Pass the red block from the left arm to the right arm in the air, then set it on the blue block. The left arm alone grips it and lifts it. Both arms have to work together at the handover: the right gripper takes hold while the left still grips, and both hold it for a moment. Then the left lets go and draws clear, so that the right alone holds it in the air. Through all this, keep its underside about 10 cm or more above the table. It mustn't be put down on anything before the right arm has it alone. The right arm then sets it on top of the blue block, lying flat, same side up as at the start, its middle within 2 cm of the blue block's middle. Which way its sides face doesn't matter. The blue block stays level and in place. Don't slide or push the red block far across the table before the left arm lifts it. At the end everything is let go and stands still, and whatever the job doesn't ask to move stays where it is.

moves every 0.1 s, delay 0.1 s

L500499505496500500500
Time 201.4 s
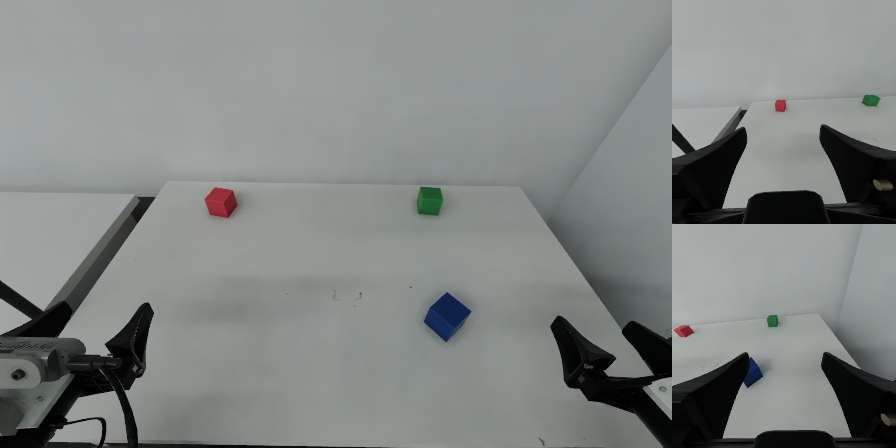C544 R579588294500524597600510498094 L433585296501516599600501499094

L499498509491499501500
L498496520485499501500
L498489530483499502500
L497489543482499502500
L496491553482499502500
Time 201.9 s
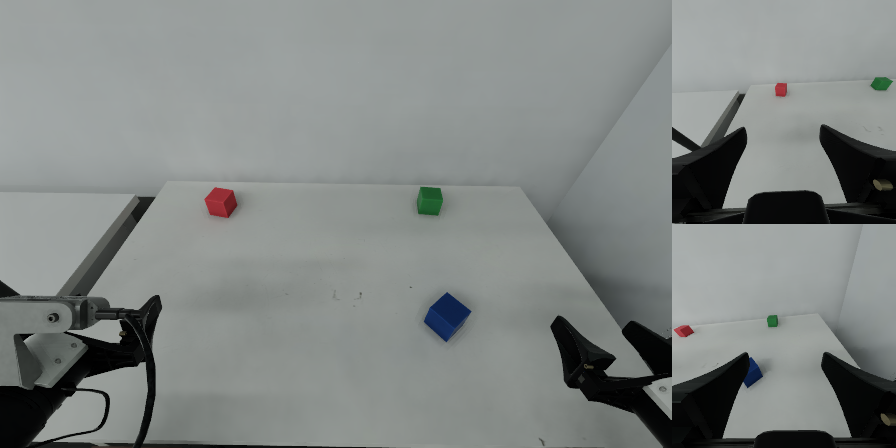C544 R579588294500524597600510498094 L432588302499538592600503500094

L494495562483500502500
L493498567485501502500
L493500570488502502500
L494501570491502501500
L494501570494502500500
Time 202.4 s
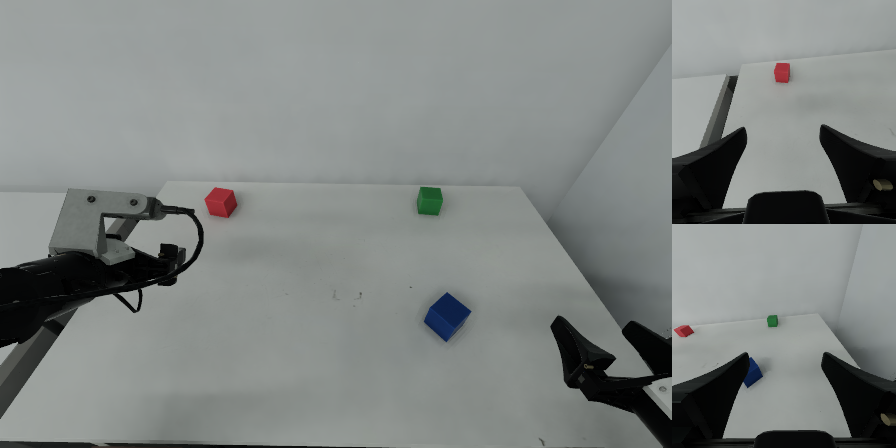C544 R579588294500524597600510498094 L430592327498565576600507497094

L494500569495502500500
L495500568496503499500
L496500566496504498500
L498503564496506498500
L499503562496507497500
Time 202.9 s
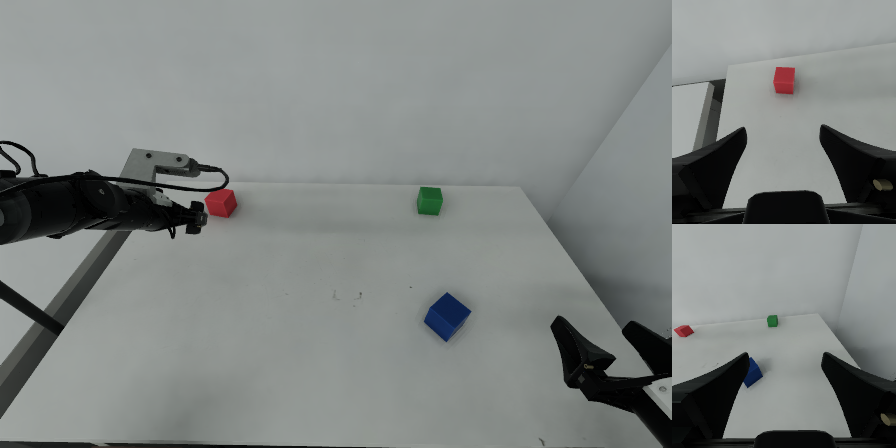C544 R579588294500524597600510498094 L427601356500574567599508492094

L501506559496507496500
L502507557496508495500
L504504546497508494500
L505499537498507494500
L507484521501505495500
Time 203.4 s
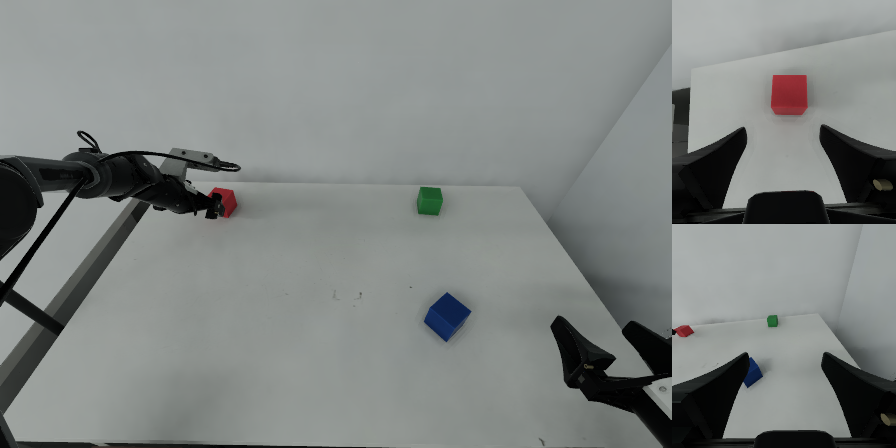C544 R579588294500524597600510498094 L425618380508582557598503482094

L508470510504503496500
L508461504506502497500
L508457503506501497500
L507457503506501497500
L507458503506500497500
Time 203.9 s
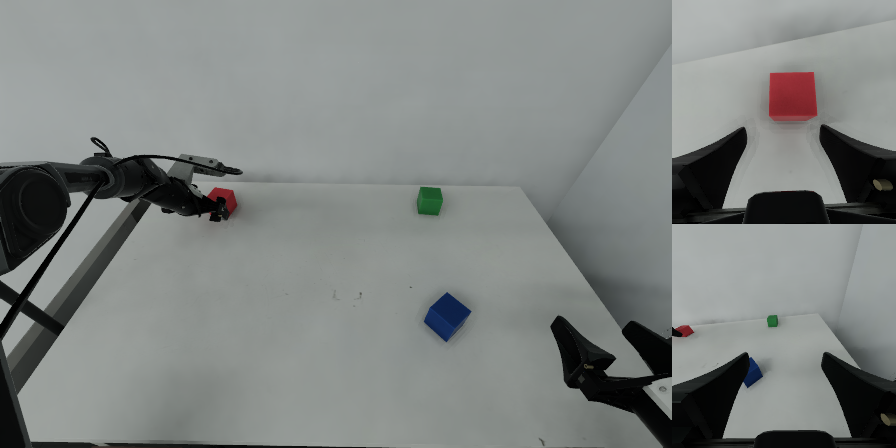C544 R579588294500524597600510498094 L425623382511584554598501479094

L506461503506500498500
L504469503505500498500
L503480502503500499500
L502491500
L501497500
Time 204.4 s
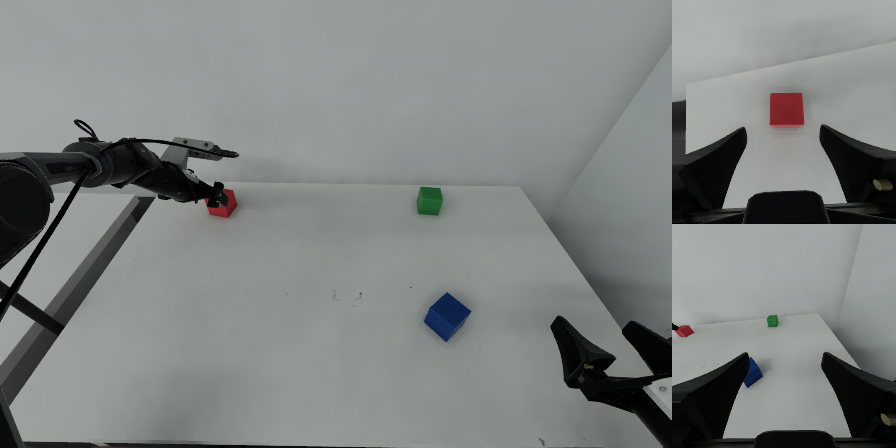C544 R579588294500524597600510498094 L427613384513581558598500478094

hold
hold
hold
L503507506501501501500
L506512513
L507518518502502501500
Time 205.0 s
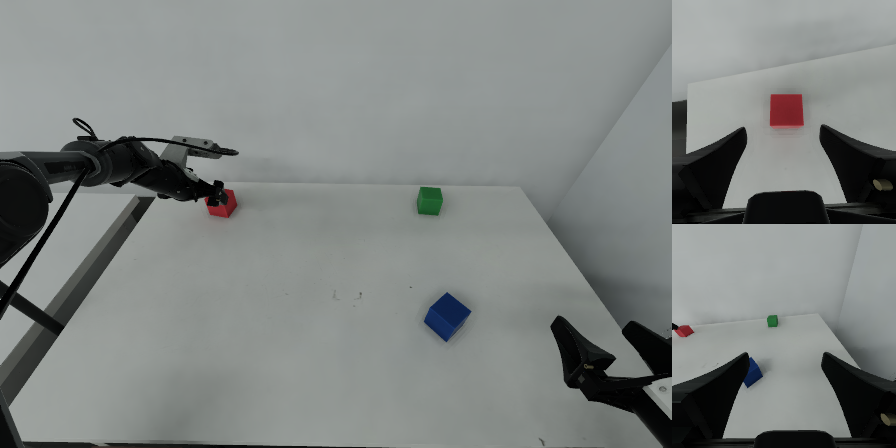C544 R579588294500524597600510498094 L427613384513580558598499479094

L507523521502502501500
L505521518
L503516515
L502509511
L502505509
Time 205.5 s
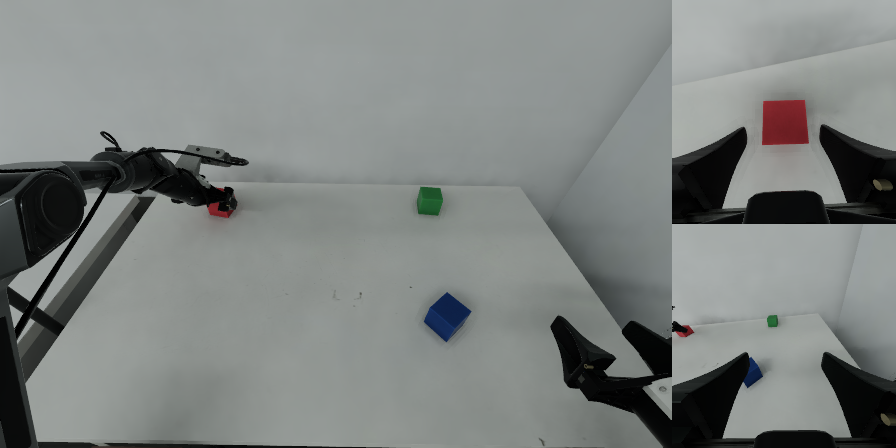C544 R579588294500524597600510498094 L429621389514581557597500477094

L502502507
L502500506
L501500505502500501484
L501500504502500501484
R496499503498497498500 L501500504502500501460
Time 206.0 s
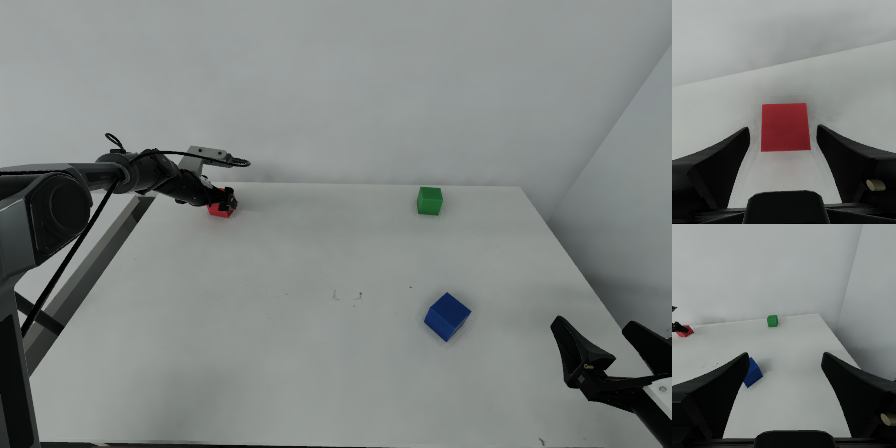C544 R579588294500524597600510498094 L429622391514580558597500477083

R492498505496495497500 L501500504502500501460
R484495511494490494500 L501501503502500501460
R479489516494487491500 L500500502501500500460
R474489519496485488500 L503490498501501500460
R472492521498484487500 L506480494502501499460
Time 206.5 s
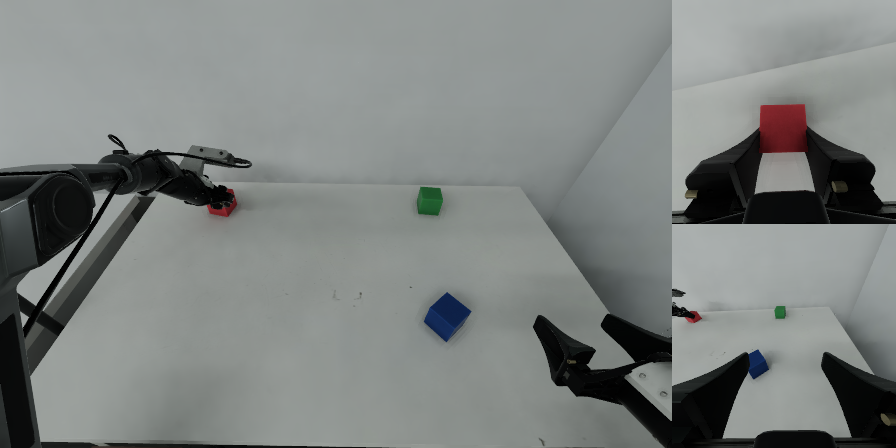C544 R574590297491534594600506508094 L429622392513579559597501477048

R469496520500483487500 L517465483502507501490
R468497520503482487500 L528453472502512503490
R467497519505481488500 L538456464501518505490
R466497518506481489500 L543465460500522507490
R465496517506480490500 L544477457499524509490
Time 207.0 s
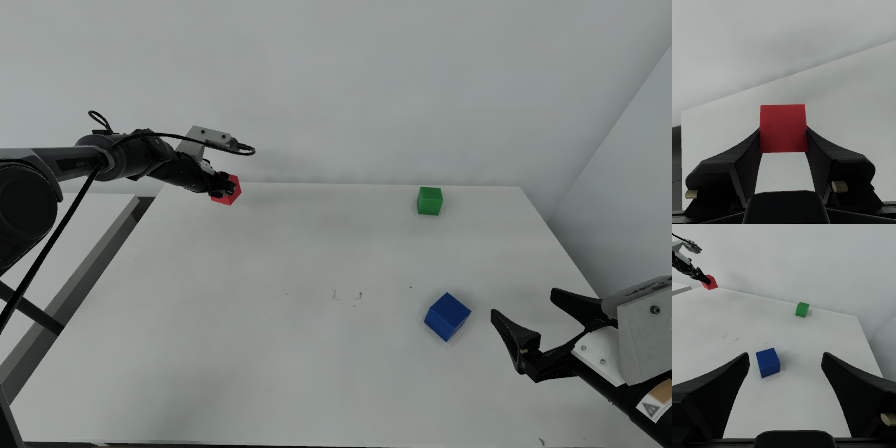C544 R562592303475540588595491531094 L438606385518577562593506465048

R465495517506480492500 L543484456499524509490
R464494517506479493500 L543488457499524508490
R465495516506479494500 L542490457499524508490
R467495516505479495500 L543493456499524508490
R469495516505480496500 L543496456499524507490
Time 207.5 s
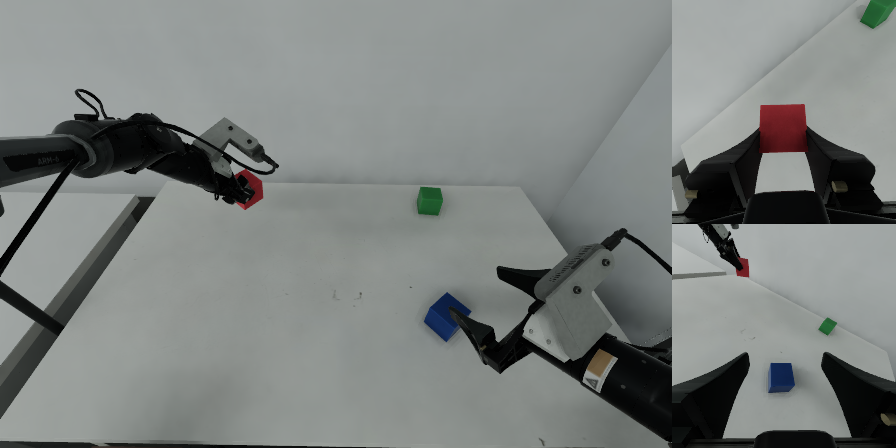C544 R549593309456540580580476556094 L455596369529577557575519436048

R470495516504480496500 L543499456499525507490
R471495515504481497500 L542501456499525507490
R473494515505481497500 L542502456499525507490
R474495515505482498500 L542504455499524506490
R475495515505482498500 L542506455499524506490
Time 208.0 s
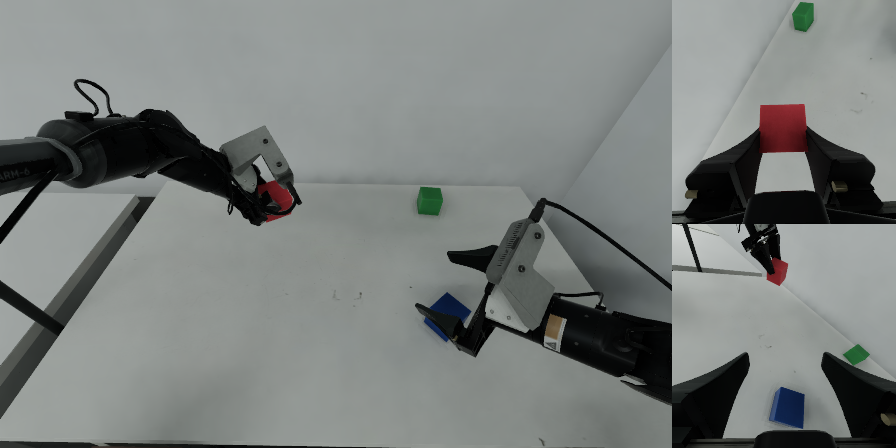C544 R536594314436542564558471576094 L473590353539578549546530416048

R476494514505482498500 L541508455499524507490
R477493513506482498500 L541509456498524507490
R477493512505482498500 L540510456498525507490
R477492512505483499500 L539512455498525507490
R476492511505483499500 L539514455499525507490
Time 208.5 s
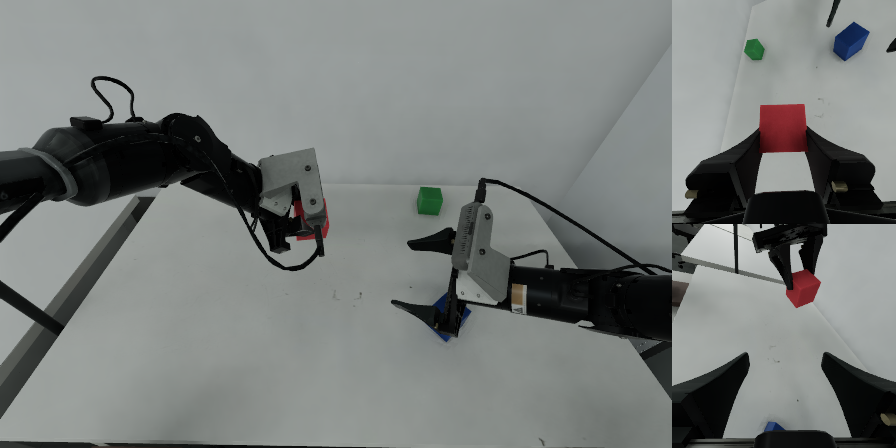C544 R525595319422543545531465588094 L490586337549578539513538408048

R479491509505485500500 L533515460498521507490
R482491507505488500500 L527515466498518506490
R489490505504494501500 L514516477496511505490
R495489505503499502500 L505515486496505504490
R499489506502502502500 L500515492495502503490
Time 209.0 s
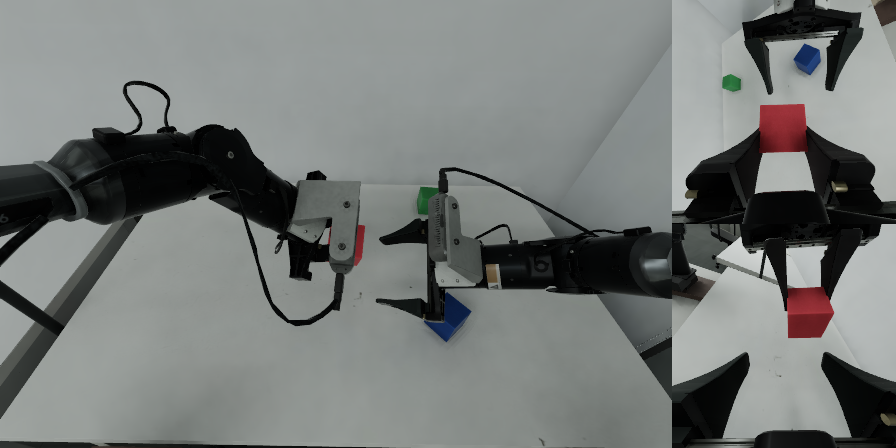C544 R518596320415544529511462592094 L502586325554579530488542410048

R500489506502503502500 L499515494494501503490
R500489507502503502500 L498516494494500502490
R500488507503503502500 L498515494494500502490
R500489506502503502500 L499514495495500502490
R500491505502503502500 L499511497496500502490
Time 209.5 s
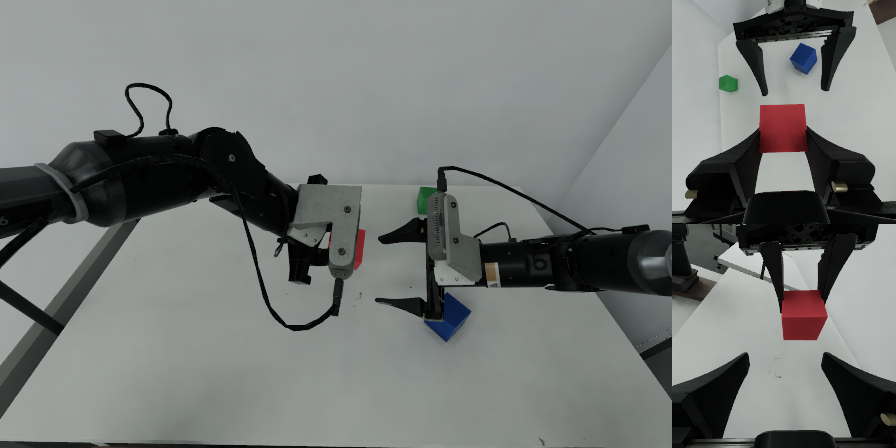C544 R518595321414543528511462592094 L502587324553580528486541410048

R500493504502502501500 L500508498497500501490
R501496503 L500504499
R501498501
hold
hold
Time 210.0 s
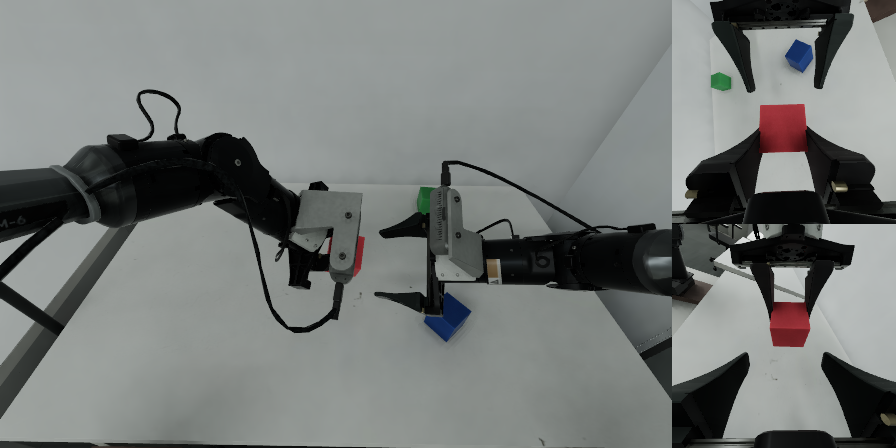C544 R518593321414541530513461591094 L502590324552582526485538409048

hold
hold
hold
hold
R491501503499501501500
R481500506499501502500
